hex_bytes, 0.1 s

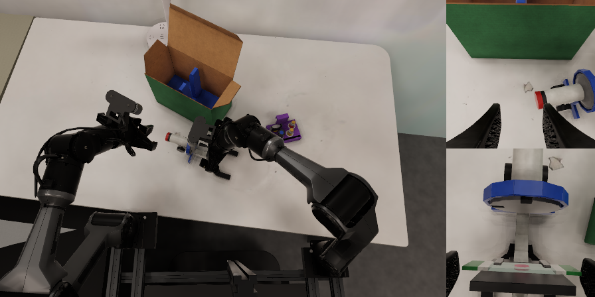R -39 774 281, -39 91 13, 32 0 95, 99. L -209 664 306, 32 77 55, 87 0 -50, 32. Camera 878, 0 94 34, 100 0 0

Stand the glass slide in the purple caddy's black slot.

8008008008018107FF67F800800800800800800AE3
